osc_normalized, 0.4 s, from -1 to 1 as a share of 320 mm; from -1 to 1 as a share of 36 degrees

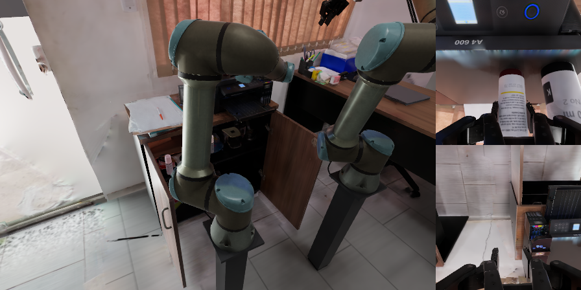R 455 -366 765, 42 2 -91, -6 100 0, 35. L 669 12 568, 85 3 -53, -4 100 0, 37. Camera -416 548 944, 73 -33 -59, -41 -91 0

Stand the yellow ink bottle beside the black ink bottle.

[0.000, 0.000, 0.000, 0.000, 0.000, 0.000, 0.21, -0.006, -0.003, -0.006, -0.002, -0.001, -0.006, 1.00]
